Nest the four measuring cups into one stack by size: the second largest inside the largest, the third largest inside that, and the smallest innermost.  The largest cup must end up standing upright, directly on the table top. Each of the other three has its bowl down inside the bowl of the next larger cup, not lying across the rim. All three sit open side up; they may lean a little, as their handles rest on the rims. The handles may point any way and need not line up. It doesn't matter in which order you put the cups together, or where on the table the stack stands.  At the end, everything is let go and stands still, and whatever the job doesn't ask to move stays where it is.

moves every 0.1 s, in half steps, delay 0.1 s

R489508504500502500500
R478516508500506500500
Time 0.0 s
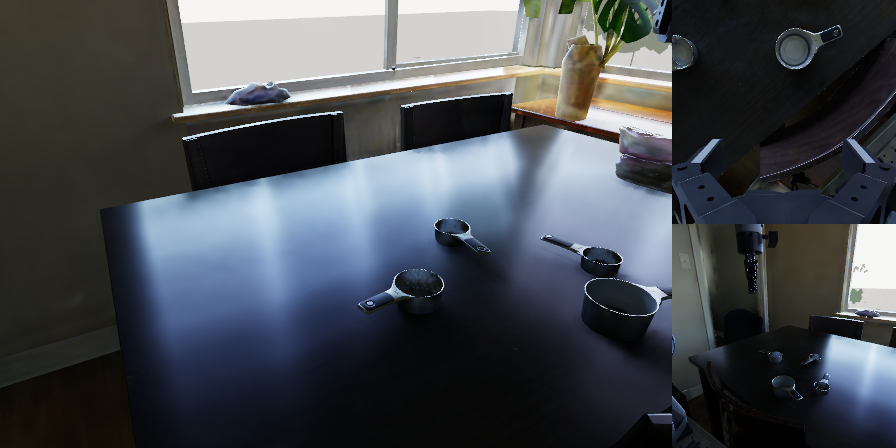C527 R582513357500600501598501478085

R448540518500512500500
R421562530500520500500
R391586540498528499500
R370604546498532499500
R355616550498536499500
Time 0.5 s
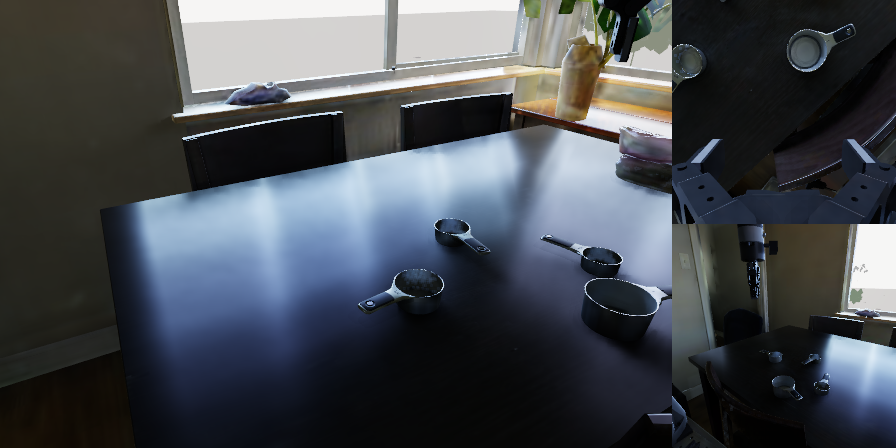C527 R570522362500600501595501468085

R348622552497538500500
R343626553497538500500
R343628553497540500500
R343630553498540499490
R344632554498540499490
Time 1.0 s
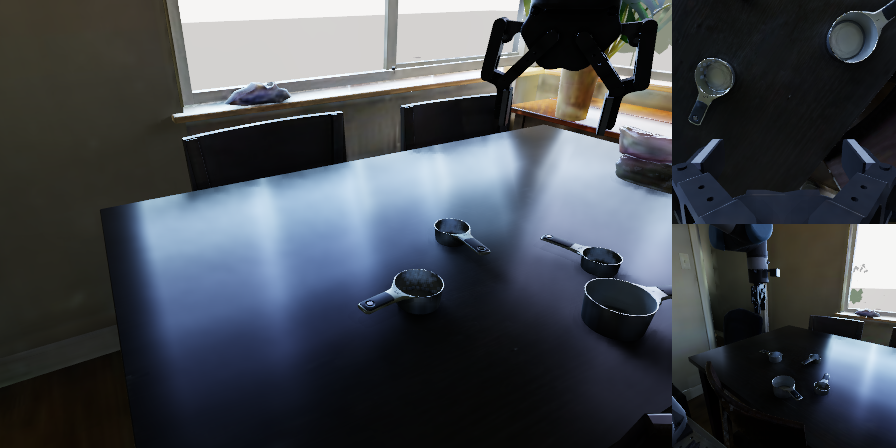C527 R549538370500600501587501452085

R351640552498540499483
R358648549500540500483
R370660544500538500485
R381668539500538500487
R401674533498538499486
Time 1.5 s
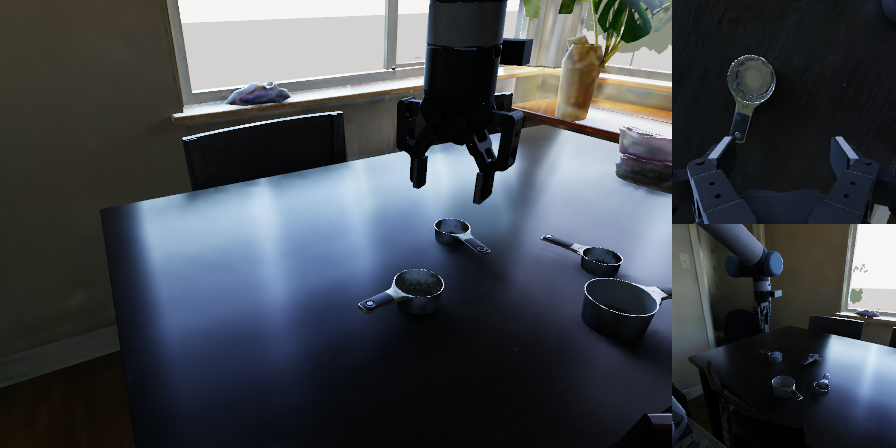C527 R527559378500600501576500435068

R419676526498536499487
R444660517498532499487
R461644511498528499488
R478612506500522500493
R489586501500516500494
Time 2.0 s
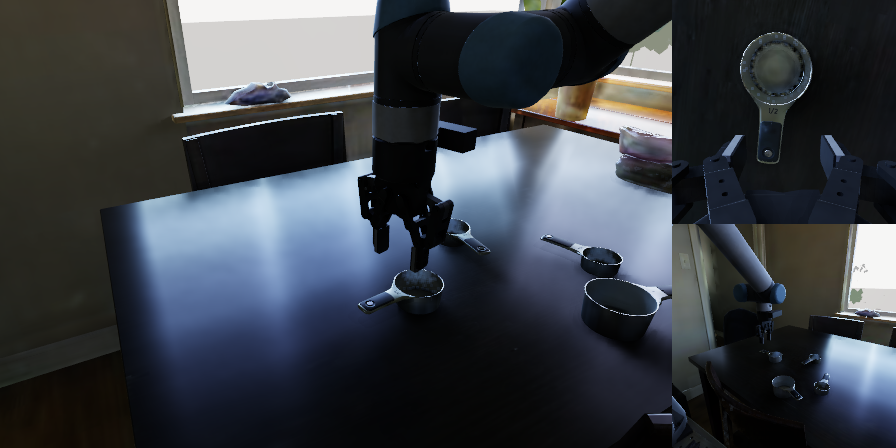C527 R517583382500600500564500423050

R496558499500510500500
R500536497498506499500
R501522496
R502514494
R502510494
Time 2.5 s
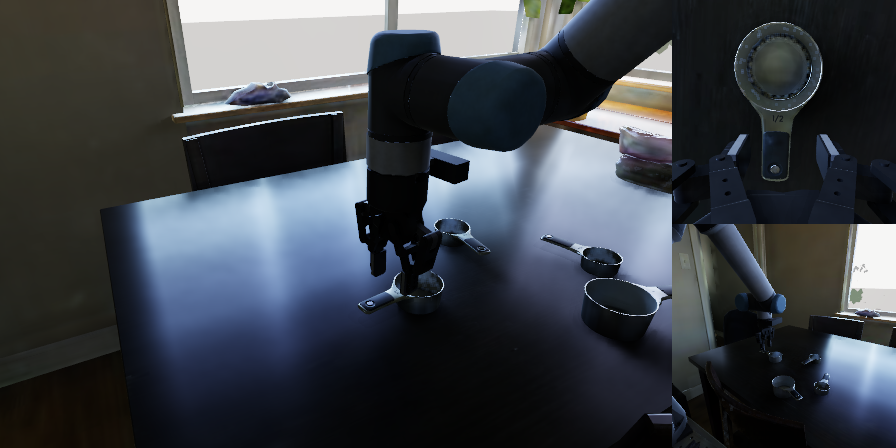C527 R517589382500600500561500420049

R501506496
R501506496
R502504497
hold
hold
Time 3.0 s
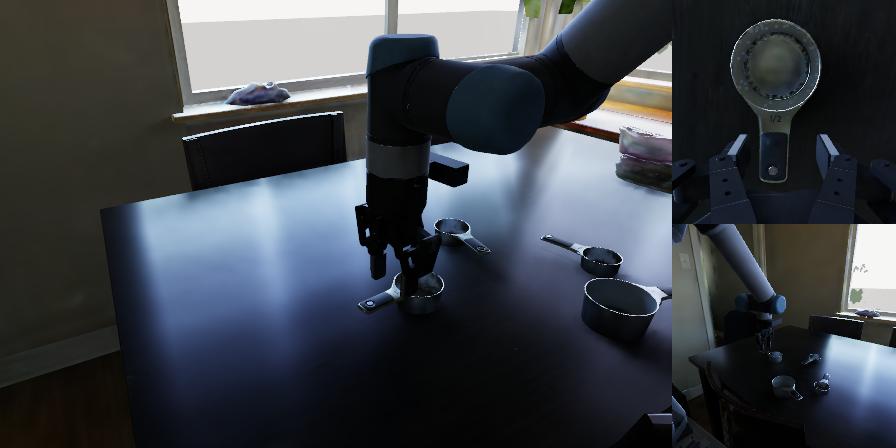C527 R517590381501600500560499420049

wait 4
R494508505500502500500
R490516510500504500500
R489528511
R487536513502506501500
R490538510
R491538508
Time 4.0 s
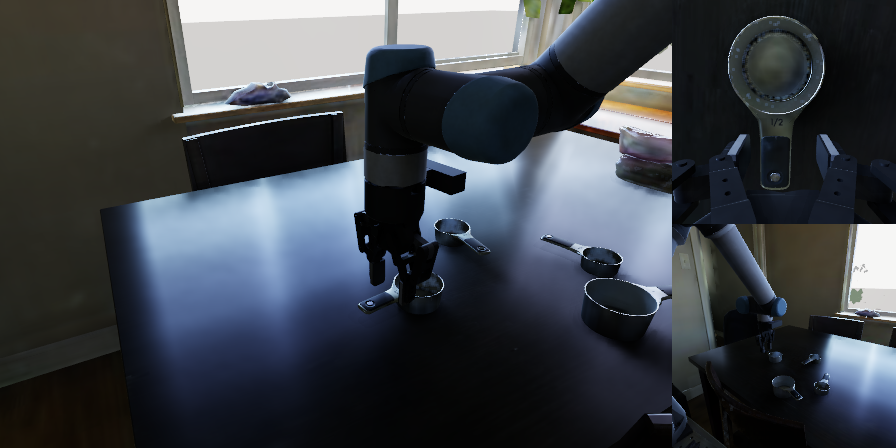C527 R516594382501600499559499419049

R494526505502502501460
R495516504502502501460
R496508502500500500460
R497502500
R497500500500500500464
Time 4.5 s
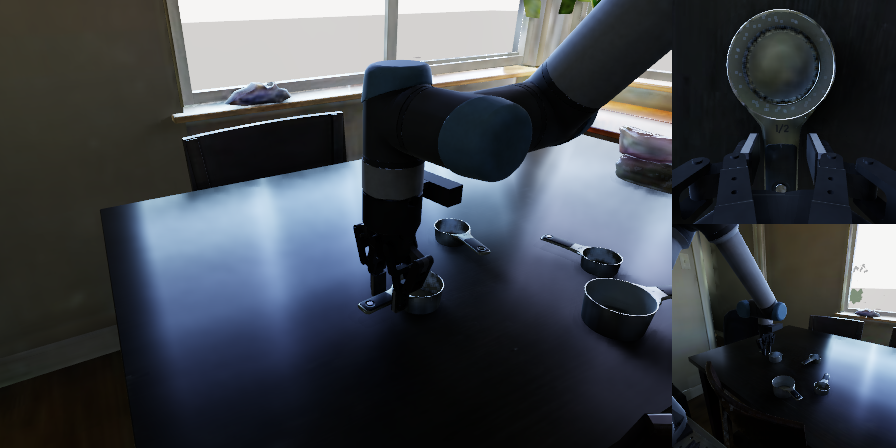C527 R515597383501600500558500418025

R497498500500500500476
R497498500500500500475
R499498502500500500475
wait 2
R506486499
R512474497
R536440493499490502490
R558410487499480504490
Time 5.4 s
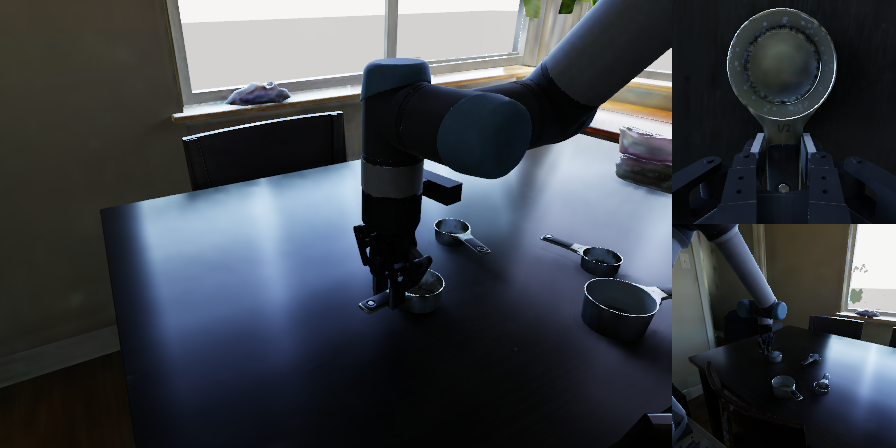C527 R516595383501600500558499419025

R594392477496464505490
R624384467496452505490
R654402458496444505490
R675424451495440506490
R688452446495438506490
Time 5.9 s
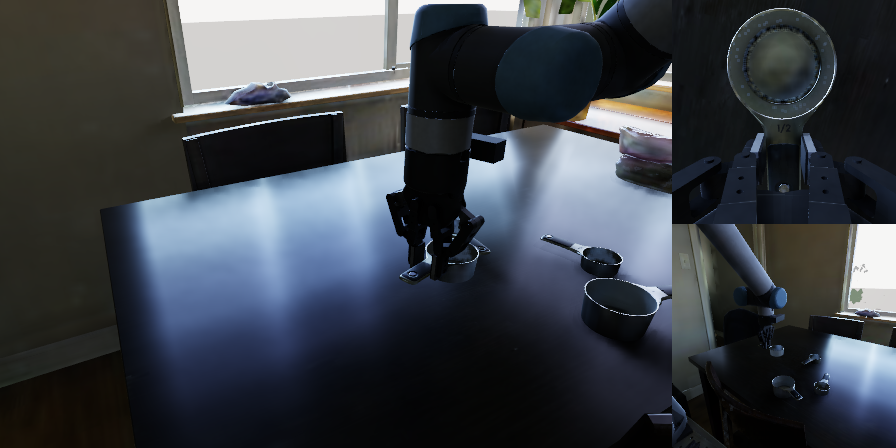C527 R533580379499600498574499433025

R698474443494436505490
R695490444494438505490
R690500444495440504490
R668504450495448504490
R648504455495454504490
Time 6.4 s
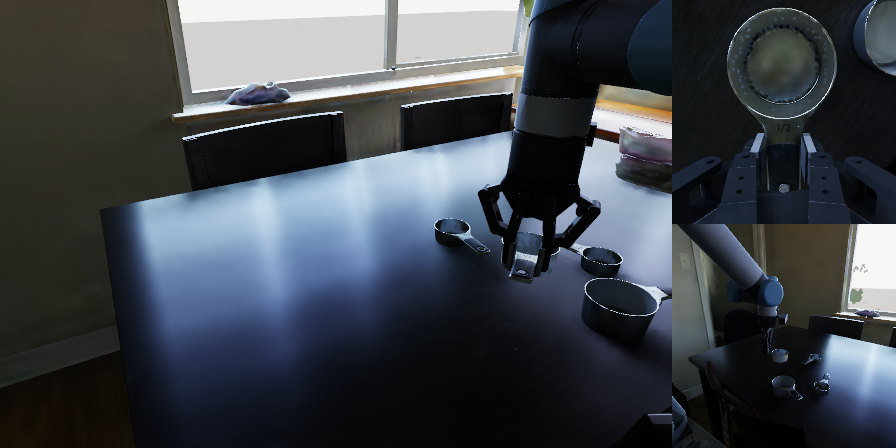C527 R564577370498600493592499461025

R613504466496464502490
R584502474496472502490
R555502482499482502490
R533500487500490500490
R518500493
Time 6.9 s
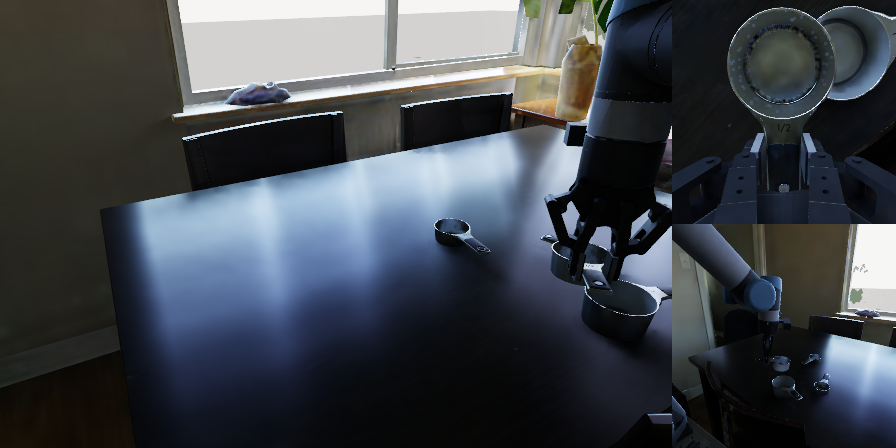C527 R575577367498600492596500474025

R509500495
R505500496
R504500498
hold
hold
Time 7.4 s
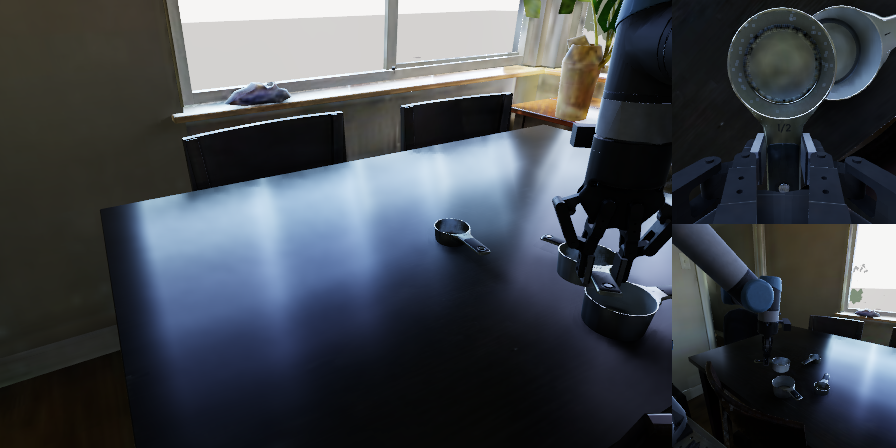C527 R576577366498600492597500474025

hold
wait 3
R514500498
R531500496
R556500493497500500490
R574500489496500502490
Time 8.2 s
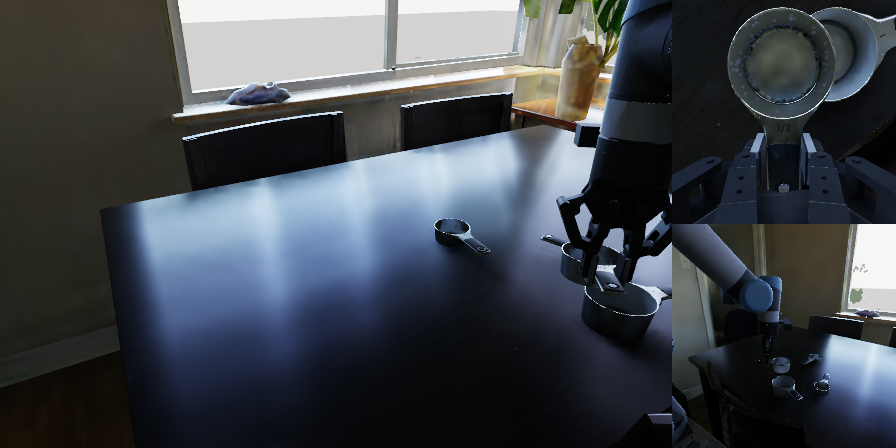C527 R579577366498600492597500475025

R574514489493500502490
R567526489493500502490
R547544491493500502490
R528556494493500502490
R514566495493500502490
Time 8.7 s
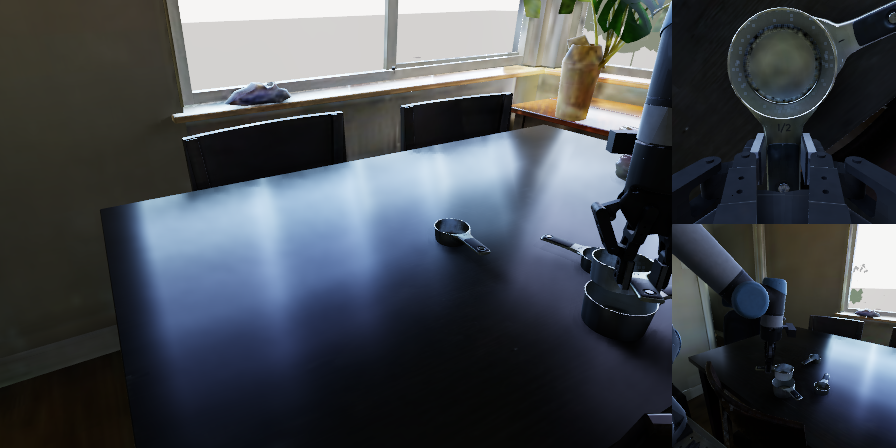C527 R589582365497599489597500475025

R505572496493500502490
R502568497493500502490
R501562498
R500544497
R500530497
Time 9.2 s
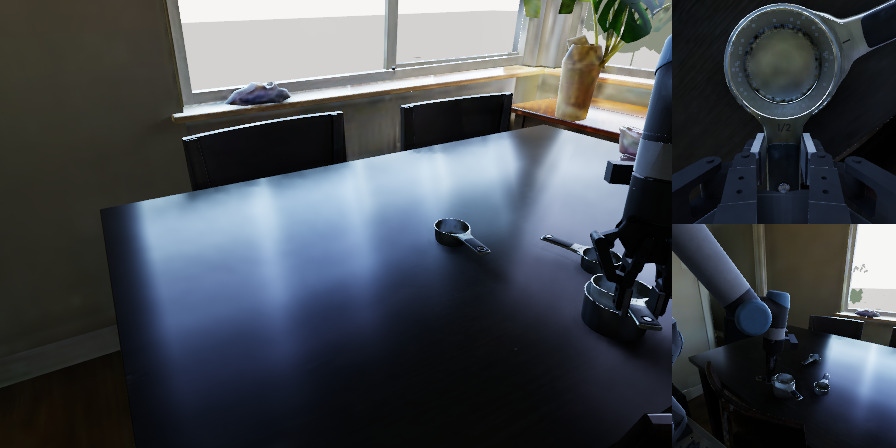C527 R589590365496599487597500475025

R500516497
R500510497
R498506499
R498504499
hold
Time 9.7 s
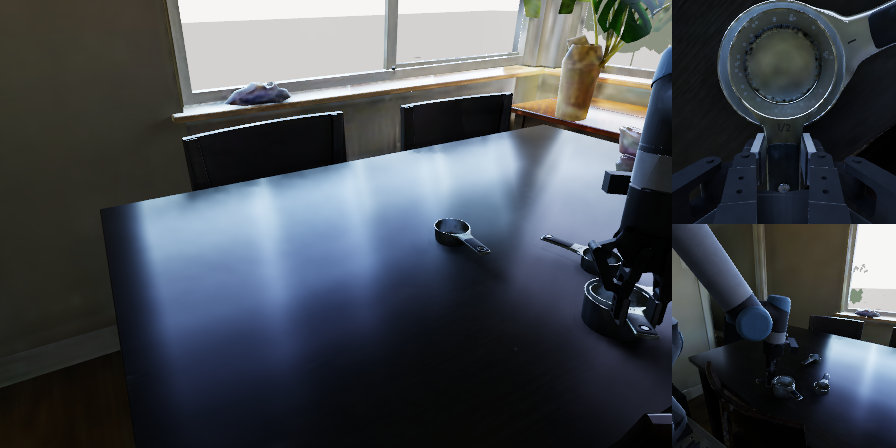C527 R589592365496599486597500475025

hold
hold
hold
hold
R500498500500500500523
R500496500500500500523
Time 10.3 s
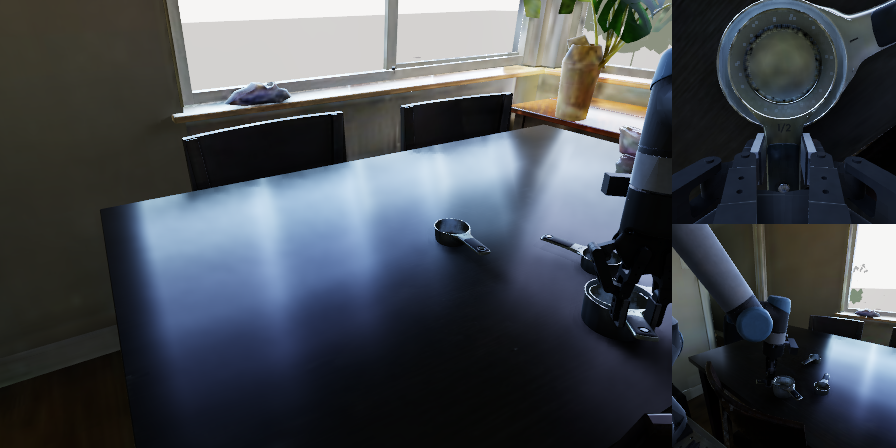C527 R589592364496599486597500475025

R500496500500500500523
R500496500501500498523
R500498503501500498518
hold
hold
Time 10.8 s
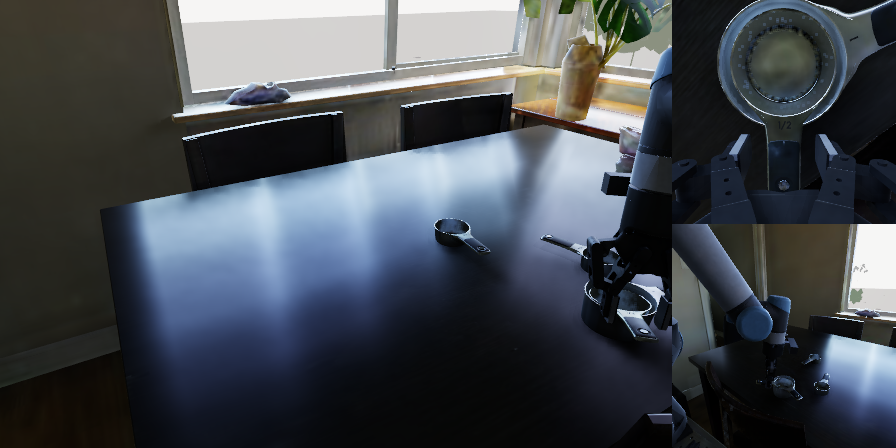C527 R589592364496599486597500475048

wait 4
R500484500
R499470502
R485444526502490501500
R470424548503482500500
R445436591506470499500
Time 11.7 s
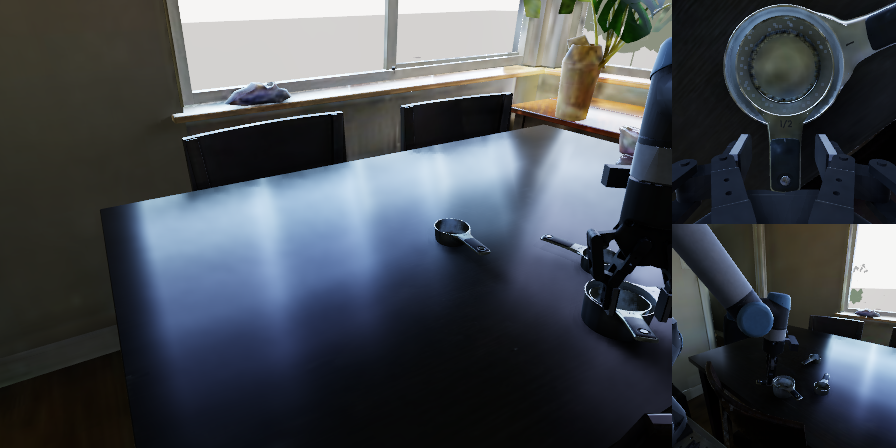C527 R588588366497599486597500476047

R425456626508460499500
R408486654511452499500
R398510671513448500500
R392528679513446500500
R389538682512444501500
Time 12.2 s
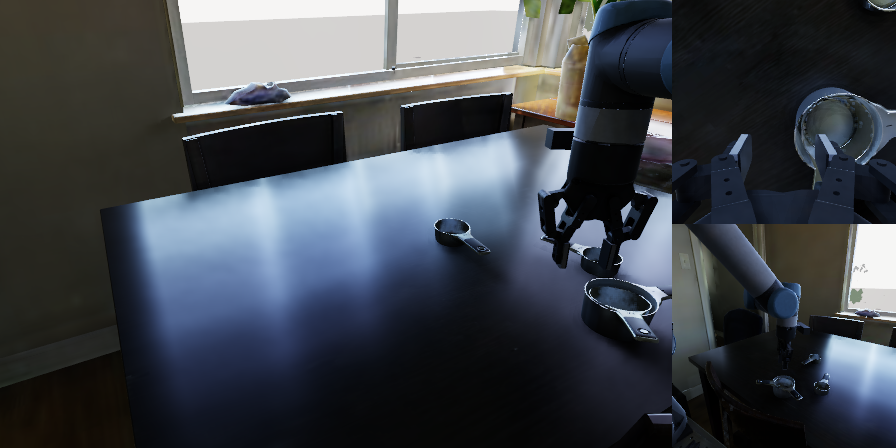C527 R577583388500600492600500498047

R392544679512446501500
R394544676512446501500
R404542656510452503500
R416538638509458502500
R436530605506468502500
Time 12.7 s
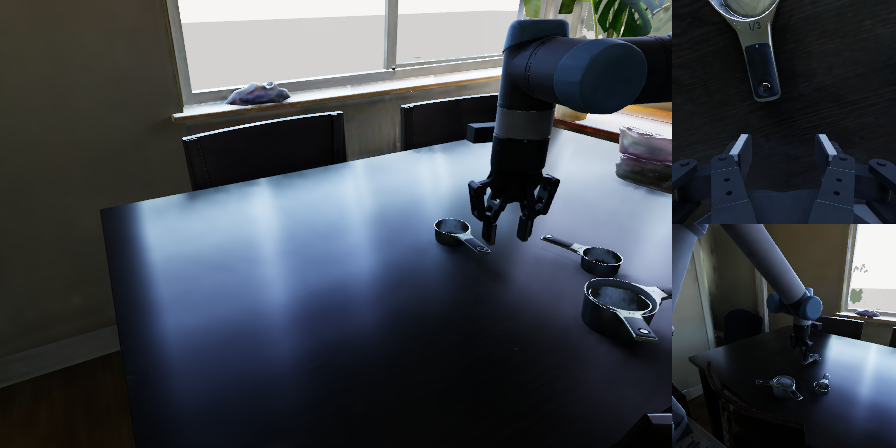C527 R561589414500600498597500524047

R453524577504476501500
R470516548502484501500
R482510527500490500500
R490508513500494500500
R496506505
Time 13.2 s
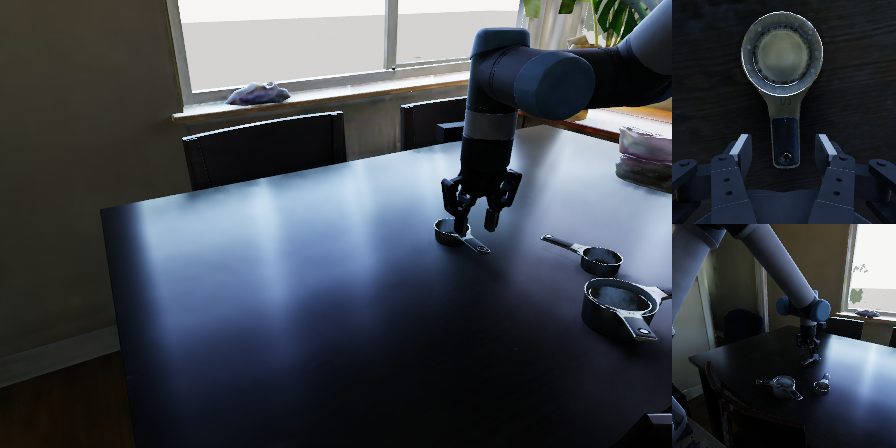C527 R555591423500600500594500533047

R497504500
R500504500
hold
hold
hold
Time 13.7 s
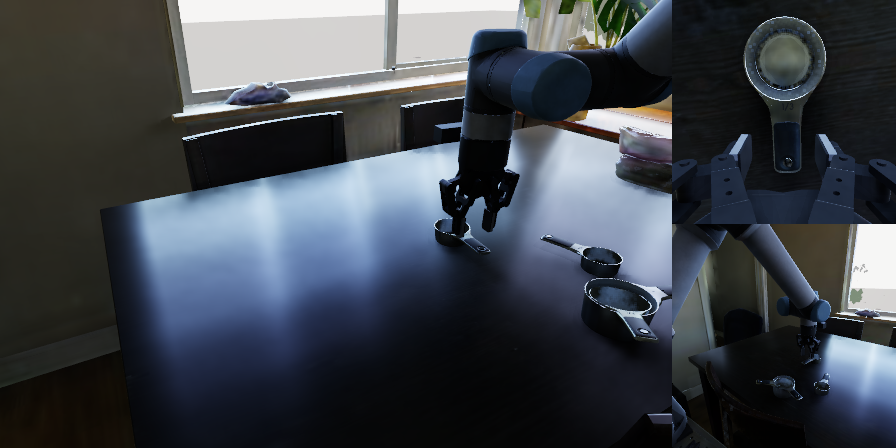C527 R555592424500600500594500534047

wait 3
R502508504500498500500
R504516508
R503528510500496500500
R504536511
R503536510
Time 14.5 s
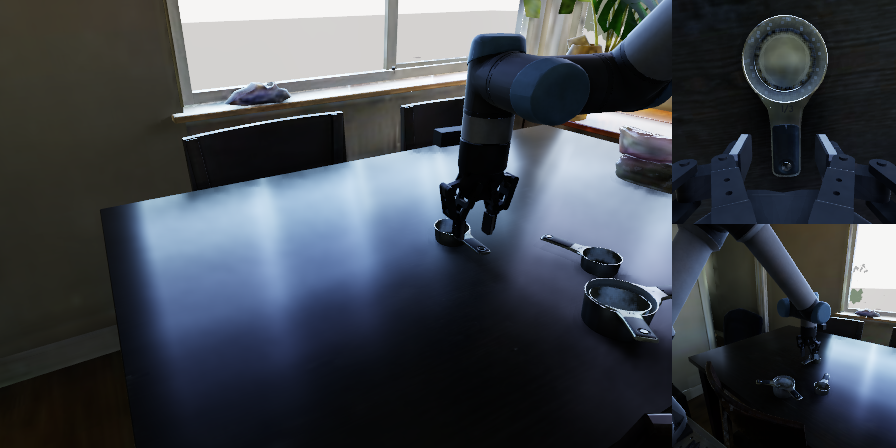C527 R555595424500600500594500535047

R502534507
R502524504500498500460
R502514504500498500460
R500506503500500500460
R500500503
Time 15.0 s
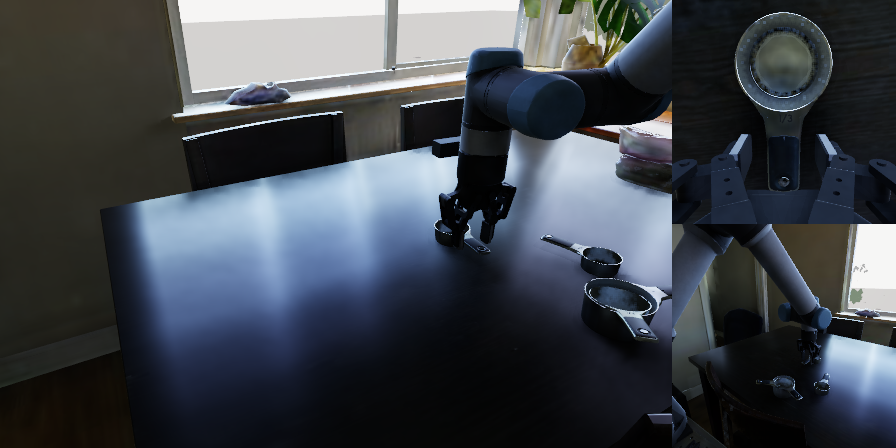C527 R555598425500600499593500536034

R500498503502500501467
R502498501502500501477
R502498501502500501476
R502498501500500500476
hold
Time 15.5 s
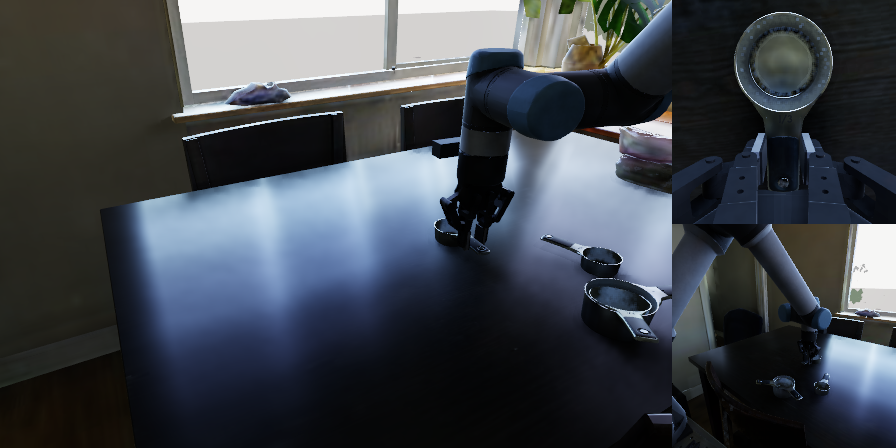C527 R555598425500600500593500536024

hold
R502484501
R500468500
R504436495500528500490
R506406489498556499490
R515392471498588499490
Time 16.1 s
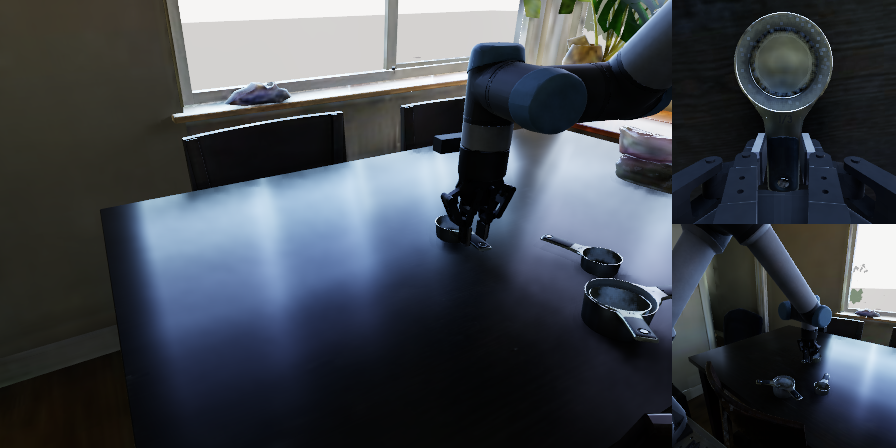C527 R556594424500600499595500532024

R524384453496612499490
R535402429496628499490
R545424409494636501490
R553450392493640502490
R558472383493642502490
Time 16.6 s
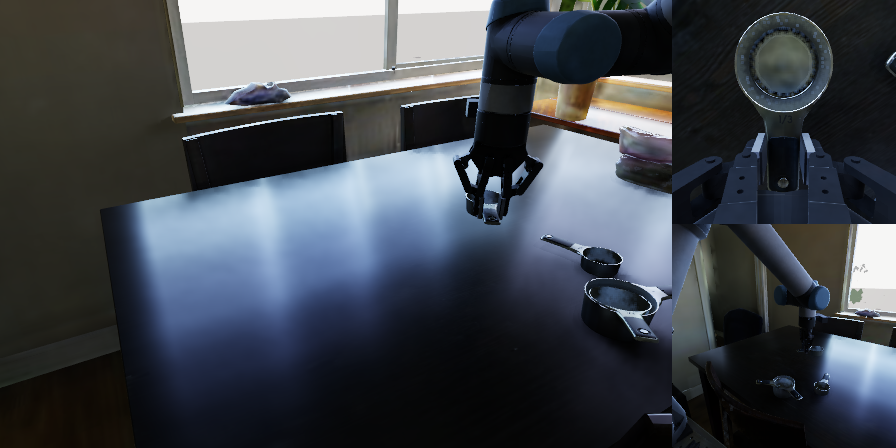C527 R560579416499600497596500471024

R560488377495642504490
R561498373495642504490
R557506380496636505490
R555510386496628505490
R544510407498604503490
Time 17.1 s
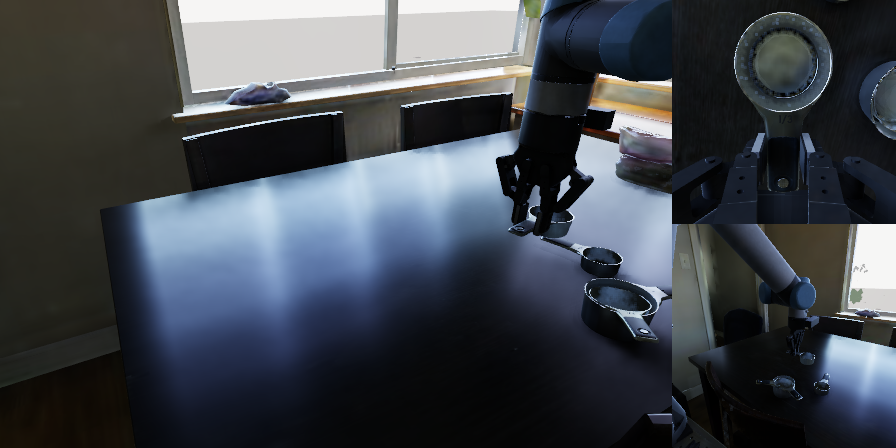C527 R570578397495600497553500415024

R534510427499582504490
R521506453499554502490
R512504471499532502490
R505502486500518500490
R502500494500508500490
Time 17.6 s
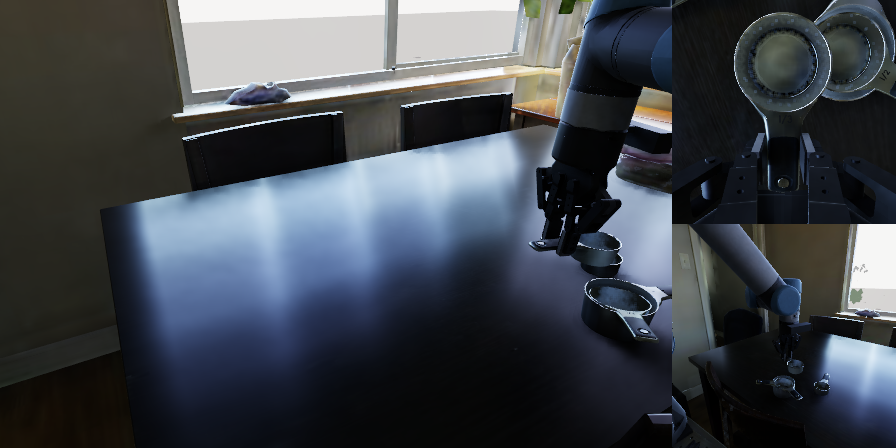C527 R574579389493600498522499402024

hold
hold
hold
hold
R505500486
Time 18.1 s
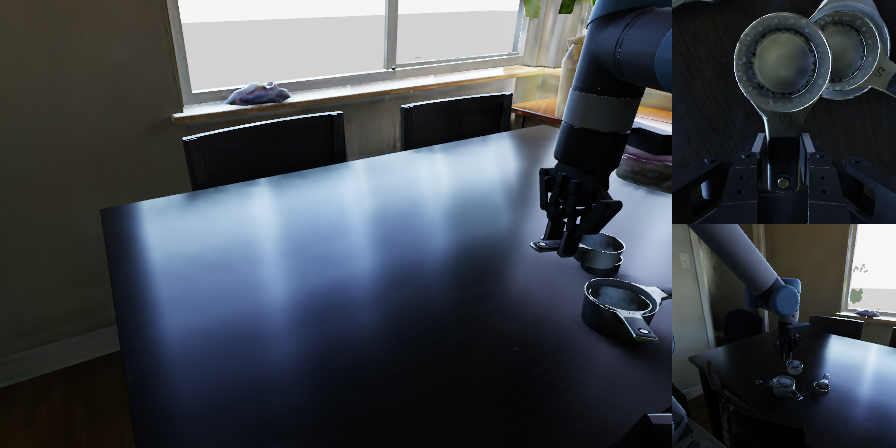C527 R574579389493600498520500402024

R511500473
R518500451
R525500436
R525504436
R524506440
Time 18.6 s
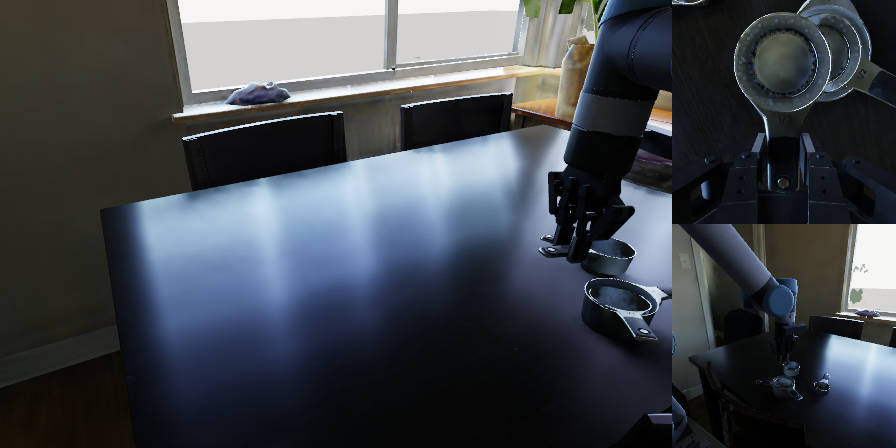C527 R576579382493600498519500402024

R517516455
R513524467
R507534481
R504540488
R502544494
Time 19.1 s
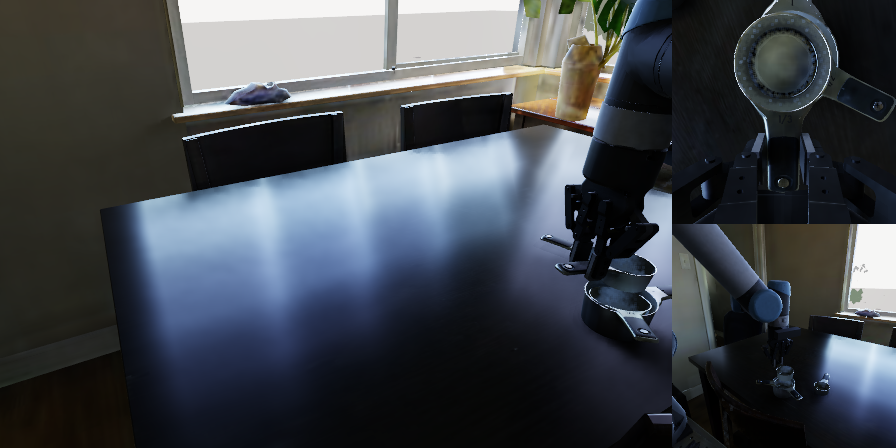C527 R578582377493600498519500402024

R501548496
R500548497
R500550497
R500546497
R498542496
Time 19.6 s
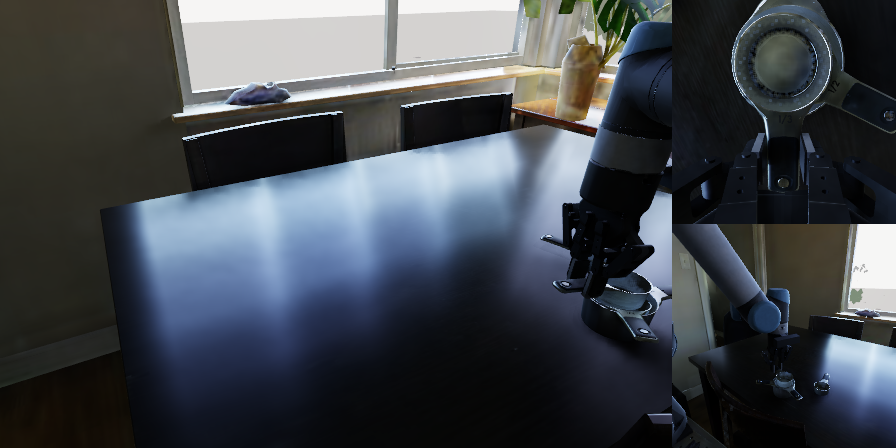C527 R578589377493600499519500402024

R498532496
R498522496
R500514497
R500510497
R500506497
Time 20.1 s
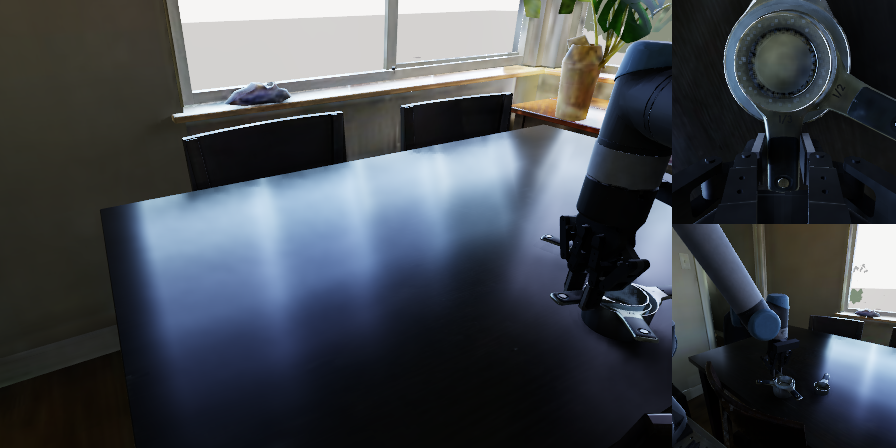C527 R578592376493600499519500402024

R500504497
hold
hold
hold
hold
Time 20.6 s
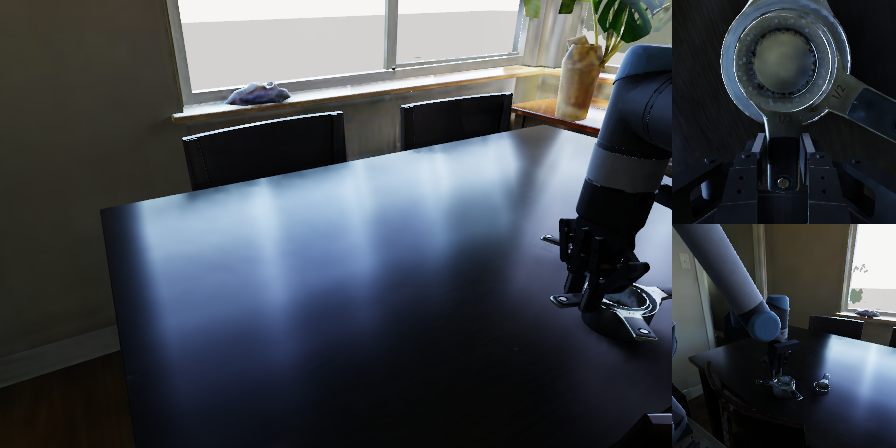C527 R578593376493600498520500402024

R500498500500500500524
R500498500500502500524
R500498500500502500524
R499498502500502500524
R499498502500502500520
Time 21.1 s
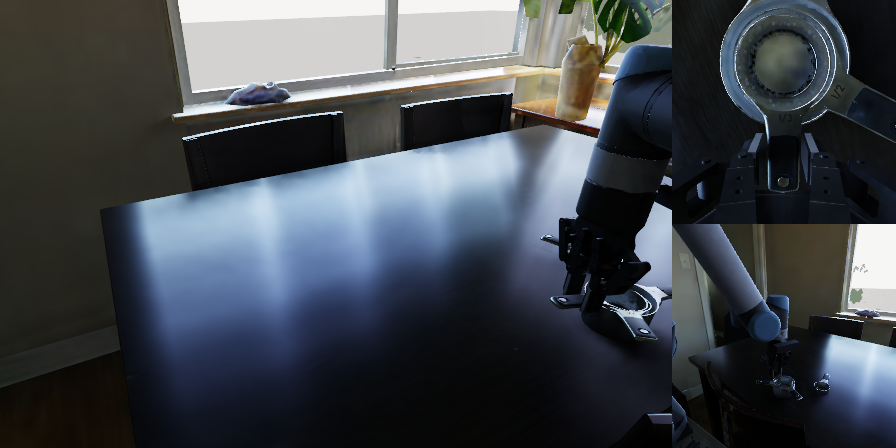C527 R578593376493600498520499402043

R499498502500500500505
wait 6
R502484501
R502468501
R507442518501516498500
R513420535501530498500
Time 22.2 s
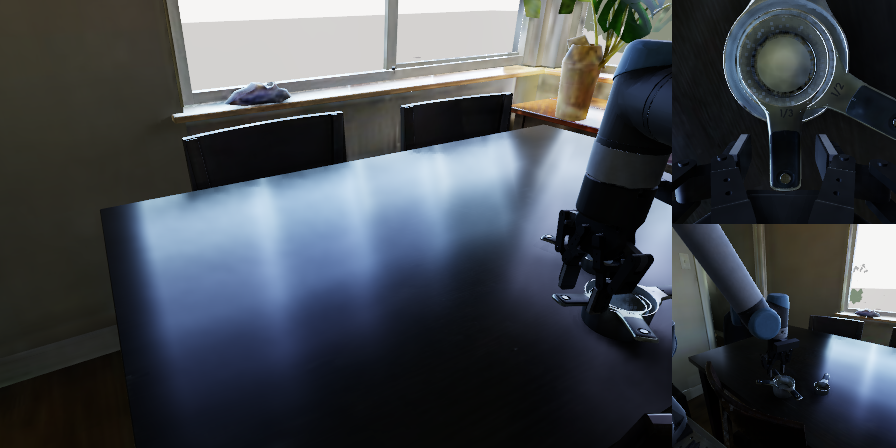C527 R578589377493600498518500402048

R526438578501554496500
R538462618501572496500
R549496652501588493500
R557524675499598492500
R560542683498602493500
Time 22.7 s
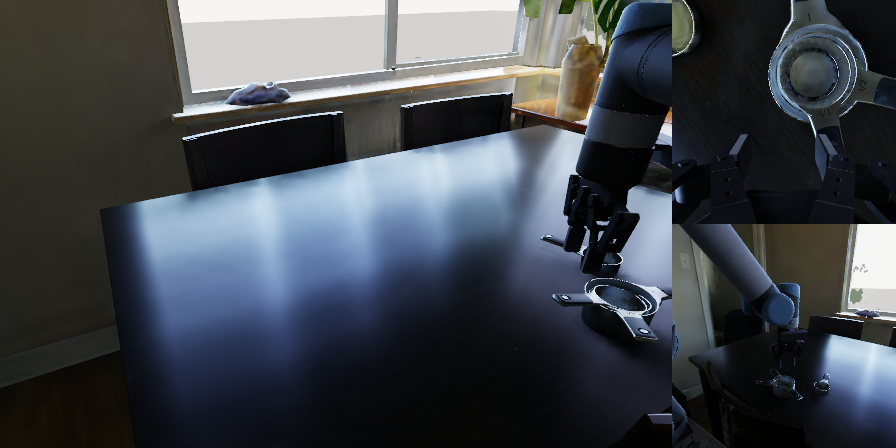C527 R583583392495600501487500401048

R561550686496604492500
R555550667496594495500
R550548648496582495500
R539540613496564495500
R531532584497548498500
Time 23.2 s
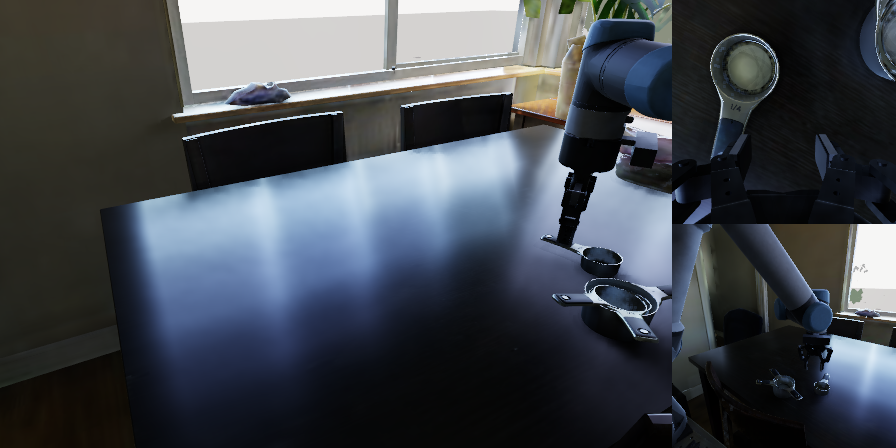C527 R591590417499600501442500418048

R520522553497530498500
R512516530498518499500
R509510515498510499500
R505508506
R504506501
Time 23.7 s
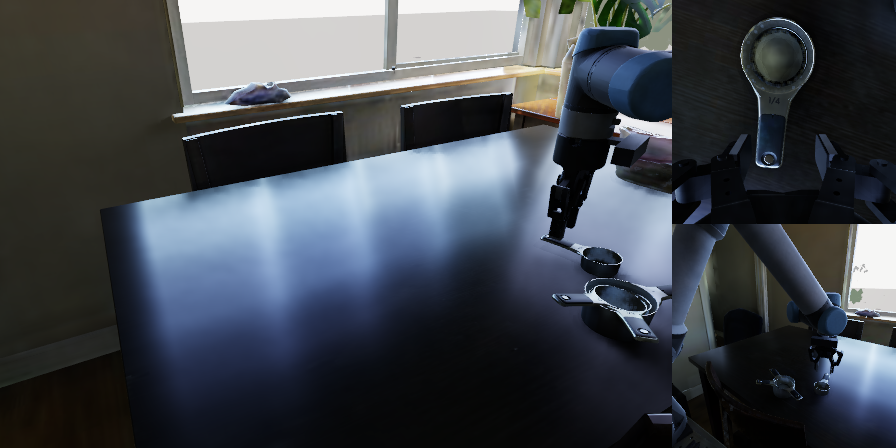C527 R593592424500600500432500426048

R503506500
R503506500
R501504498
hold
hold
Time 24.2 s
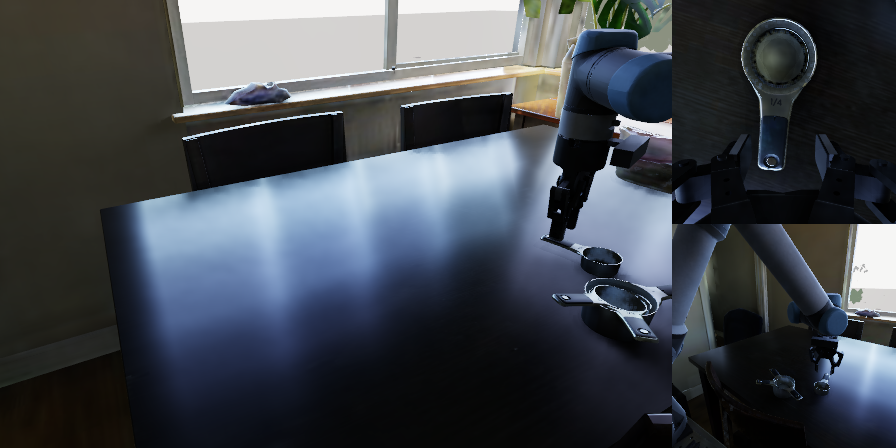C527 R593592424500600500432500427048

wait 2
R509506502500506500500
R515514504500510500500
R518526503500514500500
R516536505500516500500
R513538503500512500500
R507540501500508500500
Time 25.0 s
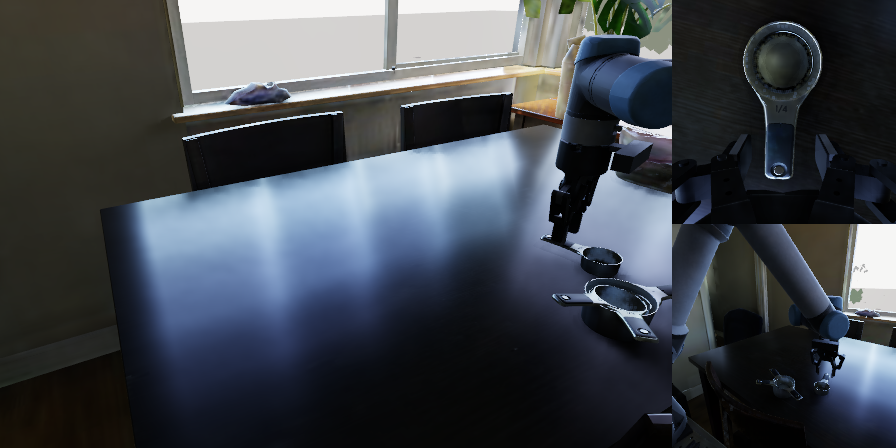C527 R595596424500600500427500431048

R504530501500506500460
R501520498500502500460
R500510500500502500460
R500502500
R500500500500500500466
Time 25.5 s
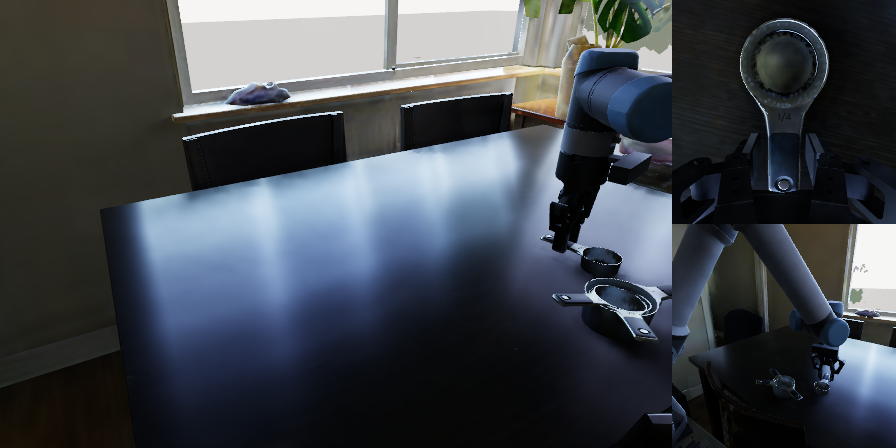C527 R596599425500600500426500433024

R500498500500500500476
R500498500500500500476
R500498500500500500476
R499486494
R500472490
R500436470502506501490
R500404452502512501490
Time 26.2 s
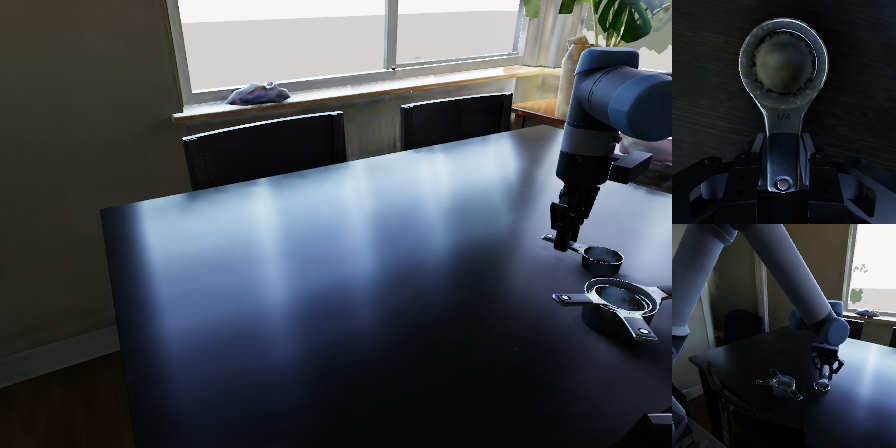C527 R596597424500600499426500433024

R500392419503520502490
R499390390503524502490
R497416379503526502490
R499440378503524502490
R498466398503520502490
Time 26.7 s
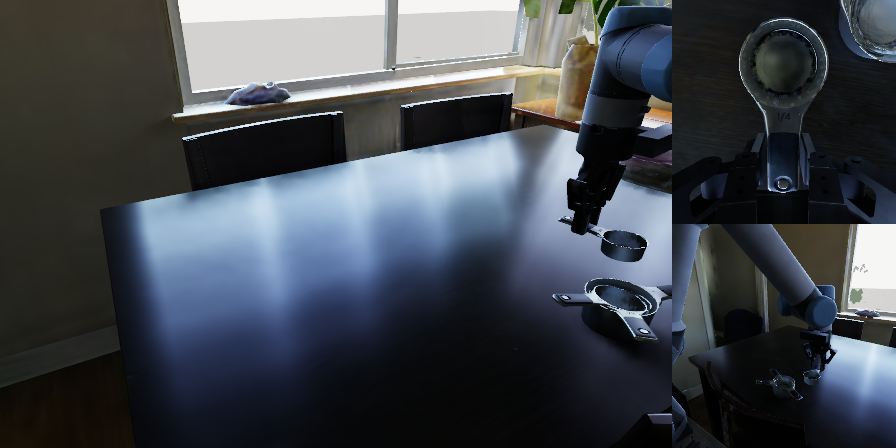C527 R596582408499600501418500442024

R500482419503514502490
R499490449502510501490
R499494469502506501490
R499496484
R498496493
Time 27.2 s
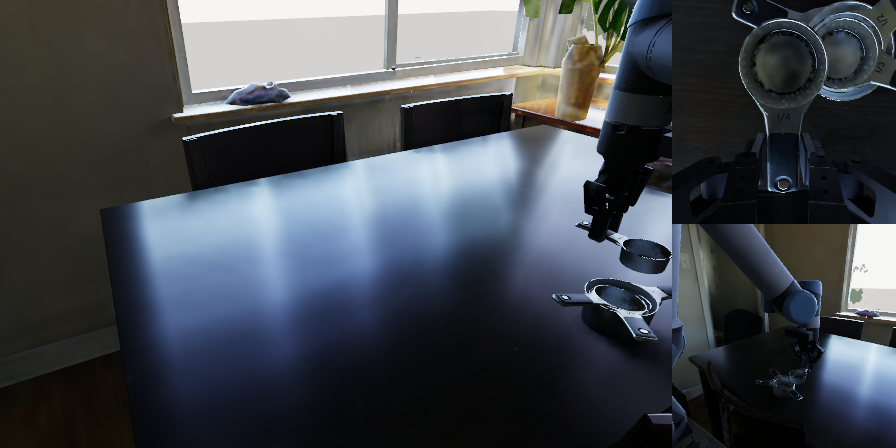C527 R596581400499600501416499447024

R500496497
hold
hold
hold
hold
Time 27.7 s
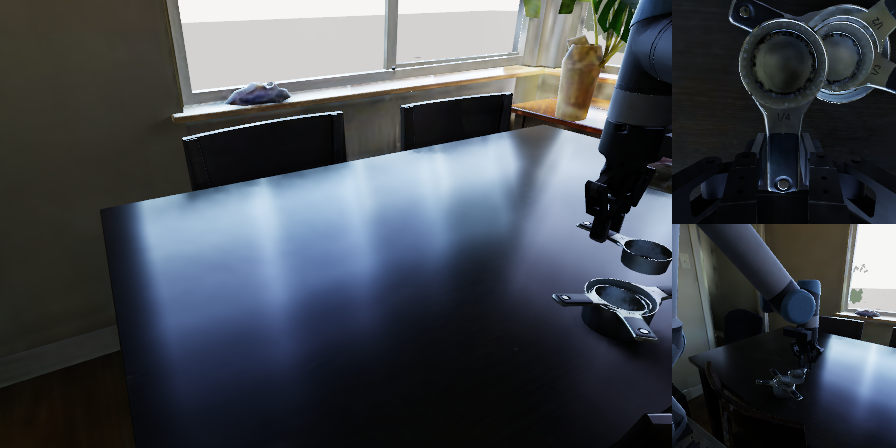C527 R596580400498600501415499447024

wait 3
R489502491
R479502484
R462502471
R448500460
R446502458
R449502461
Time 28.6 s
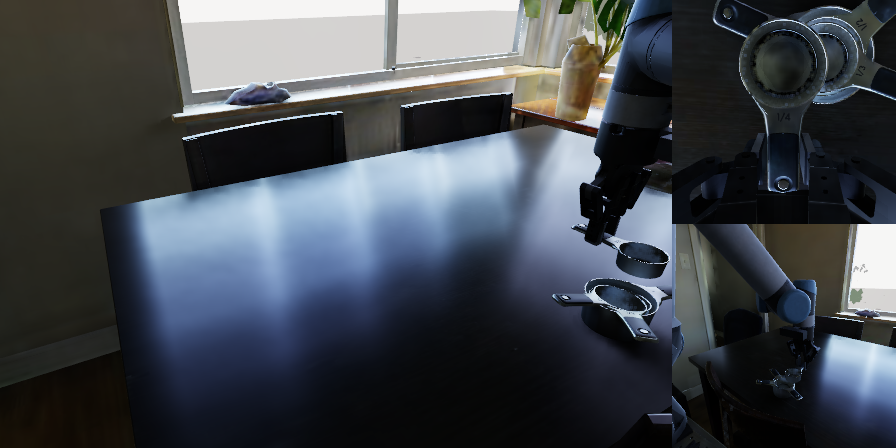C527 R591580396498600502415499447024

R459512468
R468520476
R479528484
R487536490
R494542495
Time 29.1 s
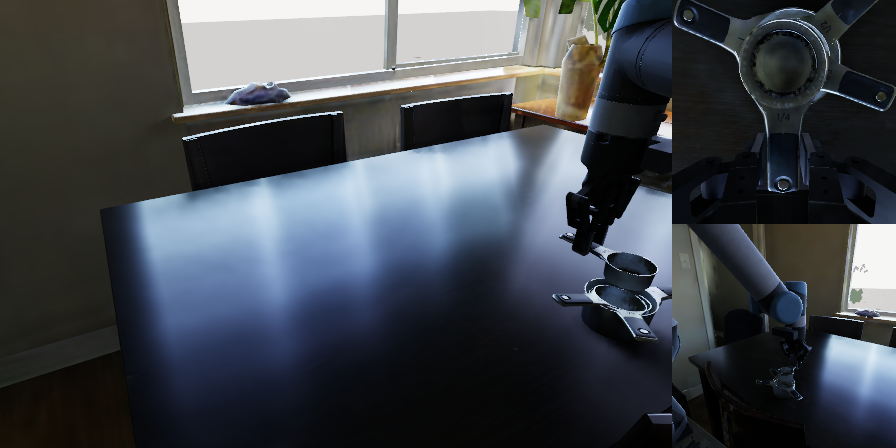C527 R586583393498600502415499447024

R495544496
R497546498
R497546498
R497544498
R497540498
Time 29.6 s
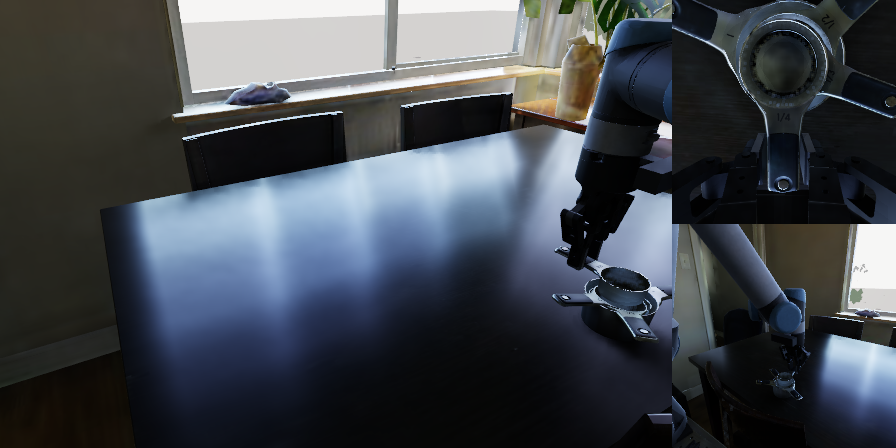C527 R586589393498600502415500447024

R498530496
R498522496
R498514496
R500510497
R500506497
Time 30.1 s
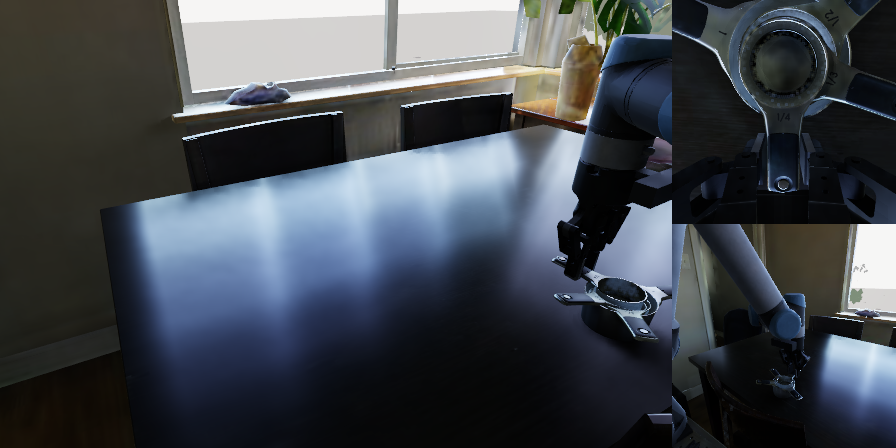C527 R586592392498600502415500447024

R500506497
R500504497
R498504499
hold
hold
